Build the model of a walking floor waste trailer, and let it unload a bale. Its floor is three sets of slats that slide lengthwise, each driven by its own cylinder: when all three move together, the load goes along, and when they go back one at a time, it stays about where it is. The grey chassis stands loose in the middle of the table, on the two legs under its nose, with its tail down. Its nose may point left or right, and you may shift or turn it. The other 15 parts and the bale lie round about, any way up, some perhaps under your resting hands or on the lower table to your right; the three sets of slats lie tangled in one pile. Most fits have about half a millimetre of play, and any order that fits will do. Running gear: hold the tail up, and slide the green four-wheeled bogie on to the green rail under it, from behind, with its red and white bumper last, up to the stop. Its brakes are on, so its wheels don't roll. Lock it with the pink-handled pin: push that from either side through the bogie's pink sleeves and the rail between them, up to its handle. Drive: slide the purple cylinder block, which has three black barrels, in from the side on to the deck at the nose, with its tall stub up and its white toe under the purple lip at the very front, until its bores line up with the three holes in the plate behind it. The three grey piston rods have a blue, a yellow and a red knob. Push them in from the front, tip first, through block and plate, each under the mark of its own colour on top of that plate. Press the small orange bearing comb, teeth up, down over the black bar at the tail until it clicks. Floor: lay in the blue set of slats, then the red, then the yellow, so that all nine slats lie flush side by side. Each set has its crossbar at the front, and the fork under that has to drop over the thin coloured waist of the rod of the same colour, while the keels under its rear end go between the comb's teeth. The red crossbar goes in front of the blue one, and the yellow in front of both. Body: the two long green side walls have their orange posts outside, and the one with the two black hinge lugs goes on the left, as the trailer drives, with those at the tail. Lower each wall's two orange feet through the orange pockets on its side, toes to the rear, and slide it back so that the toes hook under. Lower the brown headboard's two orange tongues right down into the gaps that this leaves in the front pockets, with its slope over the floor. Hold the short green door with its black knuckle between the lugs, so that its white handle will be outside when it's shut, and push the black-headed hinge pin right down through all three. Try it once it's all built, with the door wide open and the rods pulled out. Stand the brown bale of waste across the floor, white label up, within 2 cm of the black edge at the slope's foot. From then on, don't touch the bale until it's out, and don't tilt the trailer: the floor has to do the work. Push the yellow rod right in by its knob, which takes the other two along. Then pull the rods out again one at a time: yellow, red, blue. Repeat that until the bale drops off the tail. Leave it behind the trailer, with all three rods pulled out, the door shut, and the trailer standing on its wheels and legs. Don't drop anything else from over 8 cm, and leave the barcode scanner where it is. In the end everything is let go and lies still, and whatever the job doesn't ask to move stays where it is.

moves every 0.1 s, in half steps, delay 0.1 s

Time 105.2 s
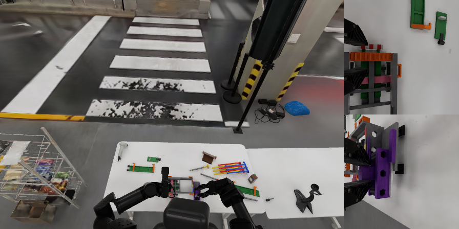C546 R558828366430571502498501400026e613764281 L498822376500590543600500499041e424753309

R501500504500500500508
R503500504
R502500516
R502502528
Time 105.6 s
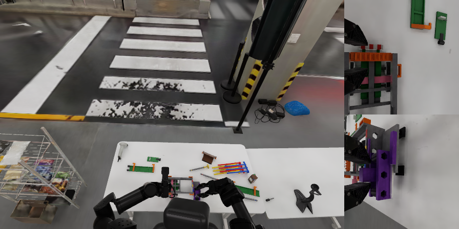C546 R558828367430571502498502400034e612764282 L498822376500590543600500499041e424753309

R501500536
R501500536
R502502532
R502502528
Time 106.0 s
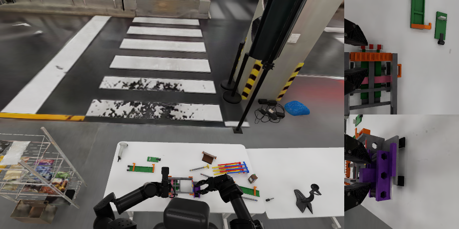C546 R558828374430571502498501400034e611764288 L498822376500590543600500499041e424753309

R503502522
R502500512
R501502510
R502502512
